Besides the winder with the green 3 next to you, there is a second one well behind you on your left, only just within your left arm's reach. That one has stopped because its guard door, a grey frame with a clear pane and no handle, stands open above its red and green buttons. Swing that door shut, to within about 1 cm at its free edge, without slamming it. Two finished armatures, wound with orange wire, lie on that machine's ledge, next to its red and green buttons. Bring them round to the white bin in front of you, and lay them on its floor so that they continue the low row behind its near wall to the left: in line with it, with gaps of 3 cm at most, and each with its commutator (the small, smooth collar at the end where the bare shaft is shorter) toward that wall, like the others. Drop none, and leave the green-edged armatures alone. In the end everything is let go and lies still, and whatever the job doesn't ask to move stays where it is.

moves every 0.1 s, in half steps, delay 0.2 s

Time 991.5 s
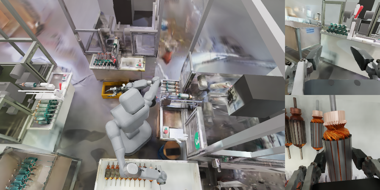C559 R545930250500600499599500515053e474798261 L392860466407500464465488593065e544821486

R494536511502510501490
R497534513502510501490
R498536516500508500490
R497536518500506500490
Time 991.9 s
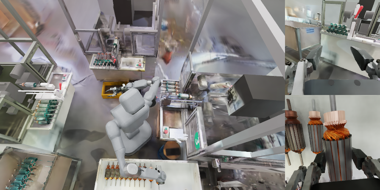C559 R544936250500600499600500507053e474803261 L392860466407500464465488593065e544821486

R494536518502506501490
R495536516502508501490
R498534516502506501490
R498534519e498532509
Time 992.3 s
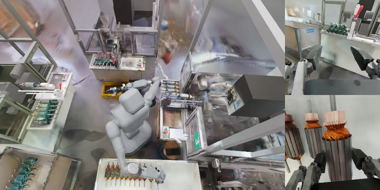C559 R544942251500600499600500501053e474807263 L392860466407500464465488593065e544821486

R500534520e497534508
R497532523503502500490
R496530522
R498528519
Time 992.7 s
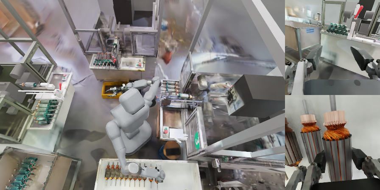C559 R544947252499600499600501498053e475813264 L392860466407500464465488593065e544821486

R499522517
R498522516
R499522514
R497522513
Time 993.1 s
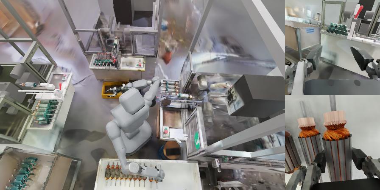C559 R543951254500600499600500497053e475816265 L392860466407500464465488593065e544821486

R497522513
R496520512
R495518514e495522506
R496514512e492520504
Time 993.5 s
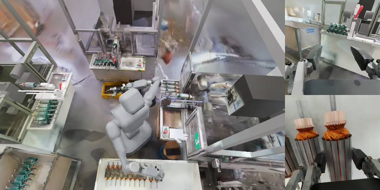C559 R544954254500600499600500497053e476818266 L392860466407500464465488593065e544821486

R499514514
R499514512
R497514510
R499516514
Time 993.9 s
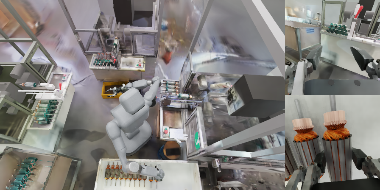C559 R543956254500600499600500497053e475820267 L392860466407500464465488593065e544821486

R500516513
R500516513
R499516512
R497516513
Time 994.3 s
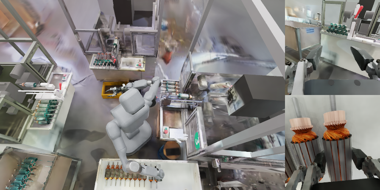C559 R543958254500600499600500497053e476822268 L392860466407500464465488593065e544821486

R497516513e495520506
R497516513e494520508
R499512514503500500514
R497508513502498501510
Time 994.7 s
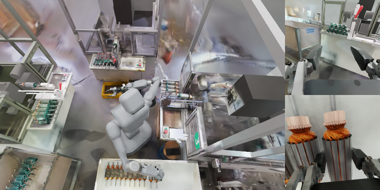C559 R543960254500600499600500497053e476824269 L392860466407500464465488593065e544821486

R497506510500498500508
R491512515
R489514517
R489514517
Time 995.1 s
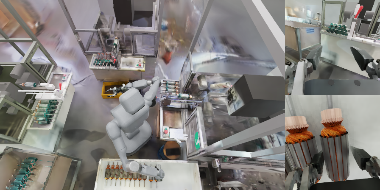C559 R545959254501600499600499496062e475824269 L392860466407500464465488593065e544821486

R489512514
R494508511
R495506506
R494504505
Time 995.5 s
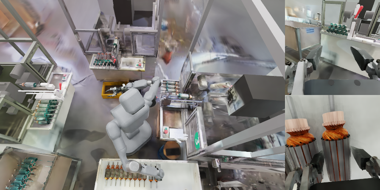C559 R544960255501600499600499497062e475825269 L392860466407500464465488593065e544821486

R495504504
R493504502
R494502501
R496502502
R496502502
R494502501
R494502501
R496502502
R496502502
R494502501
R494490501
R496478502
R498470499
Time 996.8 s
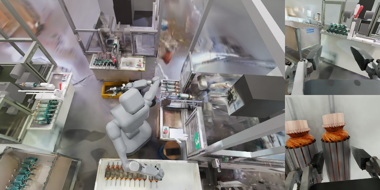C559 R544960256501600499600499498062e475825269 L392860466407500464465488593065e544821486

R502466494
R507462490
R509460489
R510460490
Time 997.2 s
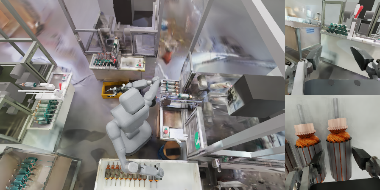C559 R542956257499600500600501498062e473822267 L392860466407500464465488593065e544821486

R510462490
R513462490
R514460488
R514458488
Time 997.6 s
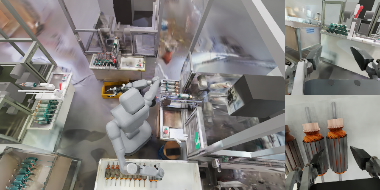C559 R542950257498600500600502498062e471818264 L392860466407500464465488593065e544821486

R514458488e487486490
R514460488e487486490
R514460488
R514458488
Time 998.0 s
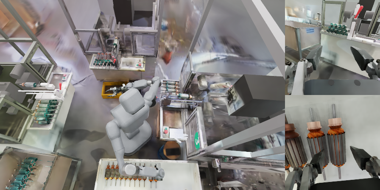C559 R542944256498600500600502498062e469815262 L392860466407500464465488593065e544821486

R514468488
R514470488
R510466487
R512458484
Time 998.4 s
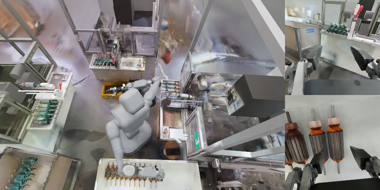C559 R542940255499600500600501498062e467812261 L392860466407500464465488593065e544821486

R515458484
R515460484
R514460485
R512458484
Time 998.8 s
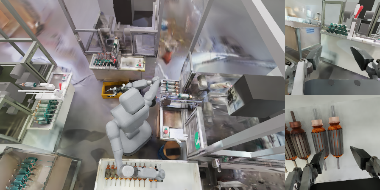C559 R542934254498600500600502498062e466809260 L392860466407500464465488593065e544821486

R513462487
R514462485
R513462487
R512458484
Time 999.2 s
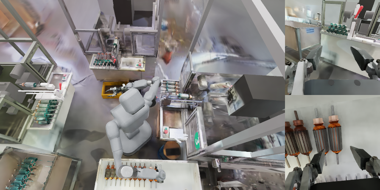C559 R542929253498600500600502498062e465806258 L392860466407500464465488593065e544821486

R512458484
R512458484
R514460485
R514460485
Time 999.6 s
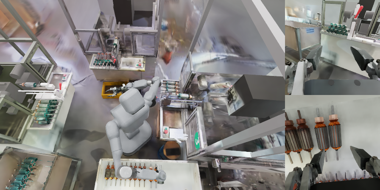C559 R542923251498600500600502498062e463803257 L392860466407500464465488593065e544821486

R513466487
R513466487
R511462489
R513458487
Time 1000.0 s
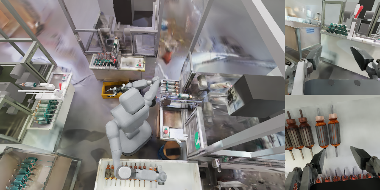C559 R542918250498600500600502498062e462800257 L392860466407500464465488593065e544821486

R512458484
R511462486
R511474489
R512484494
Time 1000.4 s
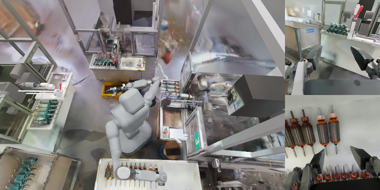C559 R542913248498600500600502498062e461798256 L392860466407500464465488593065e544821486

R511488496
R511488496
R510488493
R510488493
R508492496
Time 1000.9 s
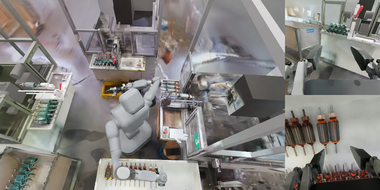C559 R542911248499600500600501498062e461797256 L392860466407500464465488593065e544821486

R505496496
R502498497
hold
hold
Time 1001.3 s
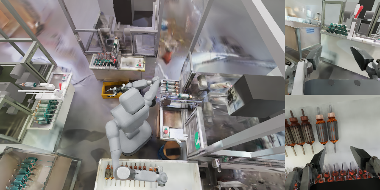C559 R543910247500600499600500498062e461796256 L392860466407500464465488593065e544821486

hold
hold
hold
hold
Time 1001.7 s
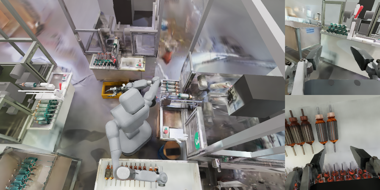C559 R543910247500600499600500498062e461796256 L392860466407500464465488593065e544821486

hold
hold
hold
hold
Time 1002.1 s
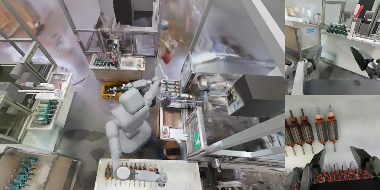C559 R543910247500600499600500498062e461796256 L392860466407500464465488593065e544821486

hold
hold
hold
hold
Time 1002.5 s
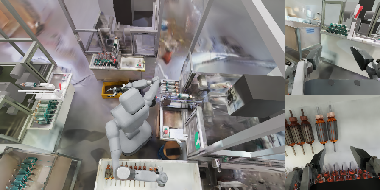C559 R543910247500600499600500498062e461796256 L392860466407500464465488593065e544821486

done
